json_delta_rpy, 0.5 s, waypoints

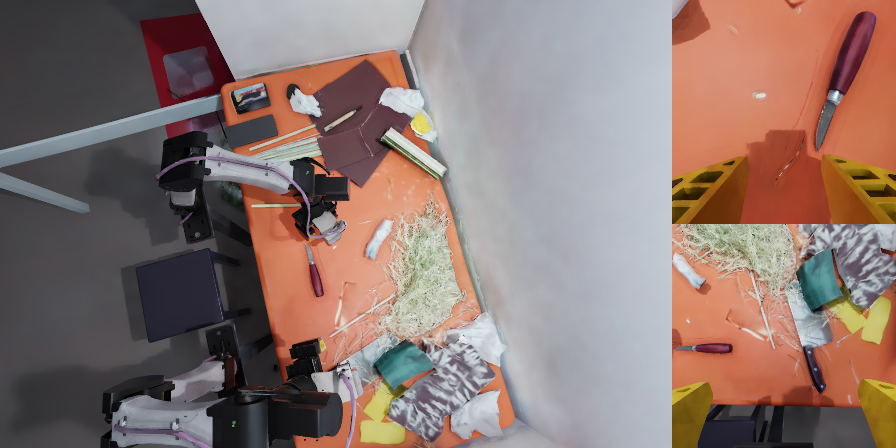R 280 -272 305, 46 1 -89, 1 -100 0, 94. L 340 50 67, -1 -46 -89, -90 -38 21, 47. Camera 340 -128 1067, 5 18 -98, 96 -27 0

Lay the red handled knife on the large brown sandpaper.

{"left": {"position": {"x": -44.5, "y": -112.4, "z": -9.2}, "rotation": {"roll": -3.9, "pitch": -14.3, "yaw": -22.4}, "grip": 0.54}}
